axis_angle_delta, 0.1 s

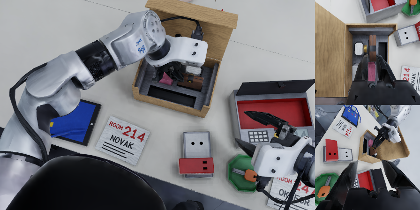R 266 -148 154, 31 81 -49, 79 7 61, 52. L 359 -3 85, 4 -51 -86, -100 -9 1, 14. Camera 96 -36 669, 29 10 -95, 33 -94 0

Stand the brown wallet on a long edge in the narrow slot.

right position: -0.4 -1.5 -0.7; rotation: 0.23 0.65 -0.72 13.0; gripper: 5.2
left position: 0.1 -0.1 0.2; rotation: 0.38 -0.73 -0.56 1.2; gripper: 0.0
